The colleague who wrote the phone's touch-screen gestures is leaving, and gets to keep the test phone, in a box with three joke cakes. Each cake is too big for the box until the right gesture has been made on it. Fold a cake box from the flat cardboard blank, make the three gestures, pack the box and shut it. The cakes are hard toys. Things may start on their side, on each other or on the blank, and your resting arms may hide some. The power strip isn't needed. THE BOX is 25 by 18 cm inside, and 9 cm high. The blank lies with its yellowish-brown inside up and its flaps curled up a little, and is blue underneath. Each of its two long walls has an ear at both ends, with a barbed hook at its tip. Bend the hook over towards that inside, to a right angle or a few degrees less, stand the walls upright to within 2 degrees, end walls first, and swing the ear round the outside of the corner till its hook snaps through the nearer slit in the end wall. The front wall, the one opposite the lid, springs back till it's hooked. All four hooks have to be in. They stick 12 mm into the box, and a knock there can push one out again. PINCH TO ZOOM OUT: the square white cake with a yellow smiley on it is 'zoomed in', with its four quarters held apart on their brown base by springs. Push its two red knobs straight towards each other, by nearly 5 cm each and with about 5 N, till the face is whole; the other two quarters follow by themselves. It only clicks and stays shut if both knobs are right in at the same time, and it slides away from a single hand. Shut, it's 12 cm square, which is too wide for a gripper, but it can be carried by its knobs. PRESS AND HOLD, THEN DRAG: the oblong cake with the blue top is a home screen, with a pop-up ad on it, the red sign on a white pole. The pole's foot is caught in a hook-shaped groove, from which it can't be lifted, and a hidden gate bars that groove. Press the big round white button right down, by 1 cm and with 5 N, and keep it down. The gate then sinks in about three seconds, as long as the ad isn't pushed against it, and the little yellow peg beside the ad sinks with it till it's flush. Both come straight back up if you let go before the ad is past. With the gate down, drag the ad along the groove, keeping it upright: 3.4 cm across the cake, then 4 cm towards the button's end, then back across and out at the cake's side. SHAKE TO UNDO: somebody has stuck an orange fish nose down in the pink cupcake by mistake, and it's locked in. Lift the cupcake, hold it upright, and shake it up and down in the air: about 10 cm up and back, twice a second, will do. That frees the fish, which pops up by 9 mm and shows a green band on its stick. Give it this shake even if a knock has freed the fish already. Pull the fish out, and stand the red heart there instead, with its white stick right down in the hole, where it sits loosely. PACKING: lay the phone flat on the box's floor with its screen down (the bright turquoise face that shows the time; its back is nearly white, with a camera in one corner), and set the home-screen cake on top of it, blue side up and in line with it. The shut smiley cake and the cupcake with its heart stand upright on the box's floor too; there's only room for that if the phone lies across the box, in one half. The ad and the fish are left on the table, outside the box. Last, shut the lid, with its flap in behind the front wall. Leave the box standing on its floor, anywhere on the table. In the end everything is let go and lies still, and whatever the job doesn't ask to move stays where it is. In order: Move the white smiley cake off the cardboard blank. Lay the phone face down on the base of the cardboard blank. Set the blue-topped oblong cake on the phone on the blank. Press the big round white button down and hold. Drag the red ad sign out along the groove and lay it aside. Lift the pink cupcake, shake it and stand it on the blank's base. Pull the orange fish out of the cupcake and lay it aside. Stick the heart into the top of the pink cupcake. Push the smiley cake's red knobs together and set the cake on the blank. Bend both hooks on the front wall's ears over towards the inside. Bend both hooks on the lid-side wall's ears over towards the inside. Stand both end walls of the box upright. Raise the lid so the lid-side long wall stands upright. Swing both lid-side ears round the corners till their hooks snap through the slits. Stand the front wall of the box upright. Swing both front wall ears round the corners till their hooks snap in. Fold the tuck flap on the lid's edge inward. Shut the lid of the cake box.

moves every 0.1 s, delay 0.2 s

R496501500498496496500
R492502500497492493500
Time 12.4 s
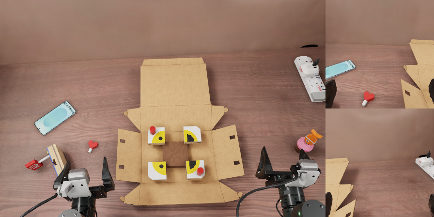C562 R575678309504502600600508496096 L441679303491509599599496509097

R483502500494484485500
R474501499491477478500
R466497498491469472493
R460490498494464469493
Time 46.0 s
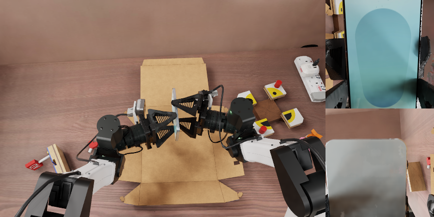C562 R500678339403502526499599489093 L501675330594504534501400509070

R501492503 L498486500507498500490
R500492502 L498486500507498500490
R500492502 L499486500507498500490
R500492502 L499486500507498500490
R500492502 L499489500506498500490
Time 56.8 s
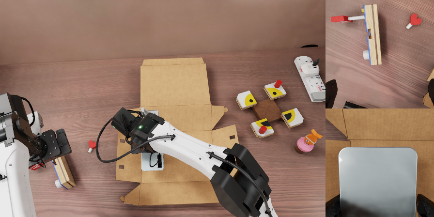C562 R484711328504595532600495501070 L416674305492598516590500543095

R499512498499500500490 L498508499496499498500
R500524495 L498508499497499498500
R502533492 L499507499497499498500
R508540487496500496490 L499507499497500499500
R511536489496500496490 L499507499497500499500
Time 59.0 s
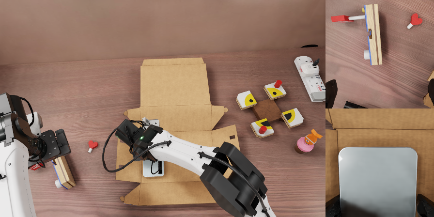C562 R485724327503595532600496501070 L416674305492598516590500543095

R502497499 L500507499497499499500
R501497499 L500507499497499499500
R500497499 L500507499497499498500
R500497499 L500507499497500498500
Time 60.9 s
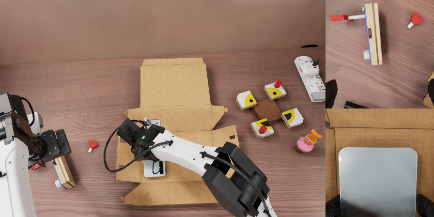C562 R485724326503595532600496502070 L416675305493599514590500543095

L500503499
L500503499
L500502499
L500501499
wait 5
R499502501
R499504501
R499504501501501500514
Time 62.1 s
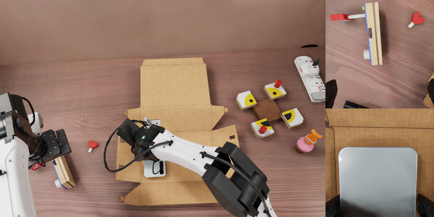C562 R486724326503595532600496502070 L415676305493599513590500544095

R499504501500501500510
R499504501500501500508
R499504501
R499504501
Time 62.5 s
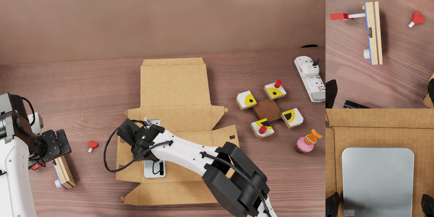C562 R486724326503595532600496502081 L415676305493599513590501544095

R499504501
R499504501
R499504501
R499504501
R499504501
R499504501
R500504500
R500504500
R500504500
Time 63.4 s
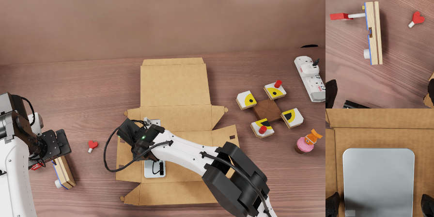C562 R485724326503595532600497501080 L415676305493599513590501544095

R501504500
R501504500
R501504500
R501504500
R501504500
R498489497501499500500 L499504496502496496500
R496474494502499501500 L498508492503492492500
R496457489 L496513486507484485493
R493441486503500503500 L496514485512479480493
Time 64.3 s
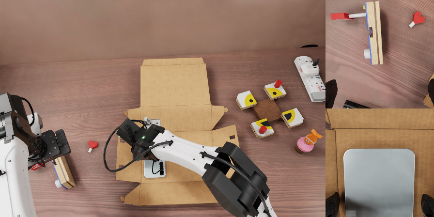C562 R485724326503595532600496501080 L415677304494599512589500546095

R519445488502503504500 L498514483515475476490
R550459491500507503500 L500515484517473473493
R579473490497509500500 L501516486518473471490
R590482491495509499500 L501516488519473471493
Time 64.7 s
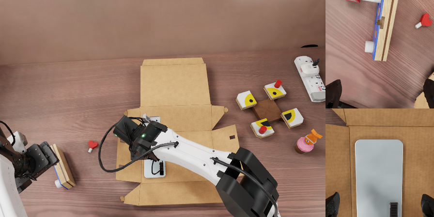C562 R485712323502595532600498501080 L410682298505598518576485563085

R588483489494507500500 L501516490519473470490
R584481486495505501500 L501517491519472470493
R583480485494504501500 L499517492519472470491
R583482484494504501500 L498519492518472469494
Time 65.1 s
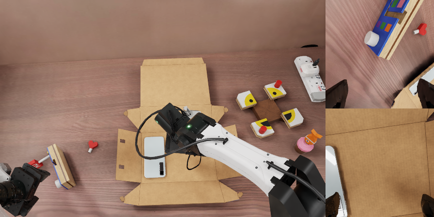C562 R516701322505595530599499485080 L407692289525589538538455581071

R582483485494503501500 L496517492519472470491
R580484484494502501500 L494514492519472473493
R578481487495501501500 L494509494518475478493
R577478489496500502500 L495506496516479482500
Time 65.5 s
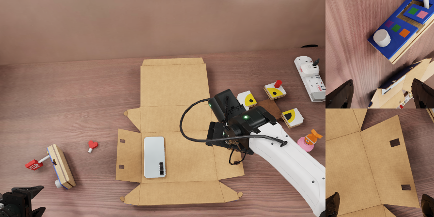C562 R546692321507596526596500472080 L405700282535573559494439579060

R576478491496500502500 L495502500513485488500
R575475496497499502500 L495500501511489492500
R572477497497499503500 L495495504508494498500
R571483496495498503500 L496493504507497502500
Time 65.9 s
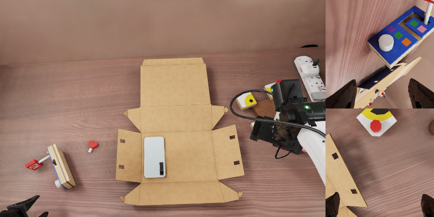C562 R575685319510597520591499460080 L403704279534559573466435568055

R557490496494497504500 L497494504505498503500
R545492497496496503500 L497495504505498503500
R530493499498495503500 L498495504505499503500
R522494499498495503500 L498495504505499503500
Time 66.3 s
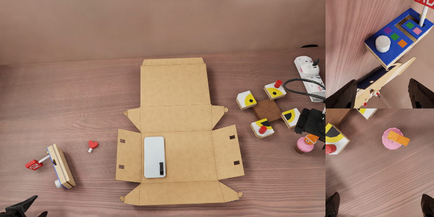C562 R601678318511598516588498452080 L403704279533557575463434566055

R510499499498495503500 L498495503505499503500
R502502500499495503500 L498495503505499503500
R496503500499496503500 L498495503504499503500
R496503500499497503500 L498495503504498503500
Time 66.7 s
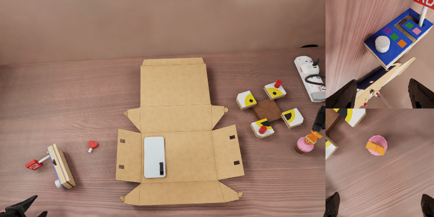C562 R609675317510598515588498452080 L403704279532557576463434565055

R496503500499497503500 L498495503504498503500
R496503500499497503500 L498495503504498502500
R497503500499497503500 L498495503504498502500
R497503500499497503500 L498495503504498502500
R497503500499497503500 L498495503504499502500
R497503500499498503500 L498495503504499502500
R497503499499498503500 L498495503504498503500
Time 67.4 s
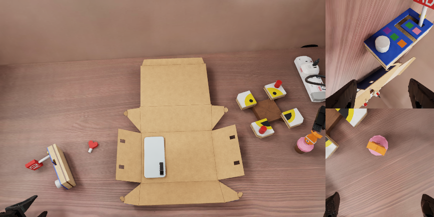C562 R609675318510598515589498454080 L403704279532557576463434565055

R497503499499498503500 L498495503504498503500
R497503499499498503500 L498495503504498503500
R497503500499498503500 L505498511505499502500
R497503499499498503500 L511502520506499502500
R497503500499498502500 L520508531506498501500
R497503500499498502500 L526511539506498499500
R498503500499498502500 L526509536505496494500
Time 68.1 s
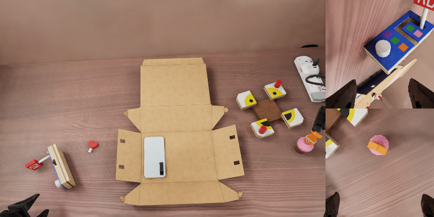C562 R609675317509598515589499454080 L403707282530558576467431565055

R498503500 L525507530503495490500
R498503500 L520507522502495489500
R498503500 L518508518501496490500
R498503500 L517512516500497490500
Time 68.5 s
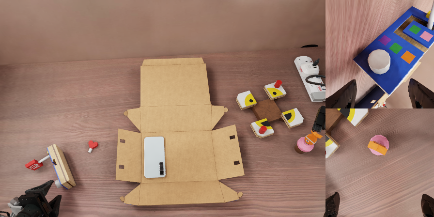C562 R609675317509598515589499454080 L408713292527557577471428563055

R498502499 L518516514499498490500
R498502499 L518518511498498490500
R498502499 L518520506495499491500
R498502499 L512516501494498494500
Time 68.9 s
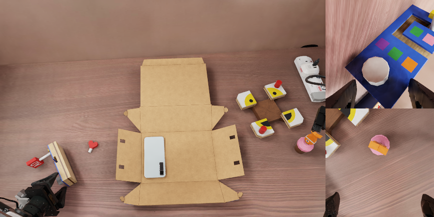C562 R609675318508598515589499455080 L410715299527554580468427560055

R498502499 L505512497494498497500
R498502499 L504512495494498499500
R498502499 L504512495494499500500
R499502499 L504512495494499500500
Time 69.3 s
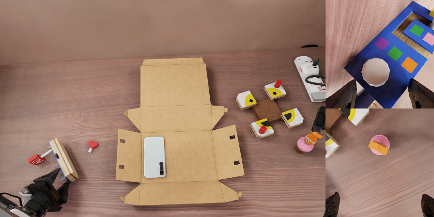C562 R609675318508598515589499455080 L411715302529549582464426557055

L504512495494499500500
L504512495494499500500
L504512495494499500500
L504512495494499500500
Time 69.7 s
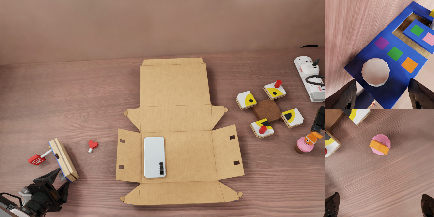C562 R608675318508599515589500455080 L411715302529549582464426557055

L504512495494499500500
L504512495494499500500
L504512495494499501500
L504512495494500501500
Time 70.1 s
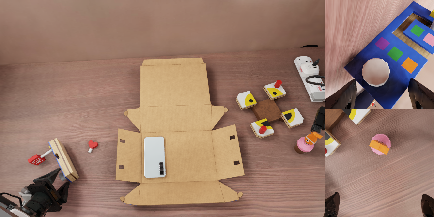C562 R608676318507599515590500455080 L411715302529549582464426557055

L504512495494500501500
L504512495494500501500
L506517493492499501500
L507522491489499501500
L508521491489499501500
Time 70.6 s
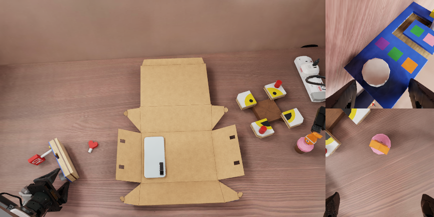C562 R608676317507599515590500455080 L411715302529549582464426557055

L507521490489499500500
L505516492492499500500
L503511494495499500500
L503511494494500501500
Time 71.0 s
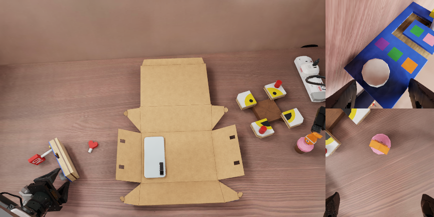C562 R608676317507599515590500455080 L411715303529549582464426557055

L504511494494500500500
L503511495494499501500
L503511495494499501500
L503511494494499500500
L504511494494499500500
L503511494494500501500
L503511494494500501500
L503511495494499501500
L503511495494499501500
L503511494494499500500
L504511494494499500500
L503511494494500501500
L505516492492499501500
L506521490490499501500
L506521489490499501500
L507521489489499501500
L505516492492499500500
L503511495495499500500
L503511494494499500500
L504511494494500500500
L503511494494500501500
L503511495494499501500
L503511495494499501500
L503511494494499500500
L504511494494500500500
L503511494494500501500
L503511495494499501500
L503511495494499501500
L503511494494499500500
L504511494494500500500
L503511494494500501500
L503511495495500501460
L503511495495499501460
L505510494495500500466
L506506496498501499477
L505505496498501500477
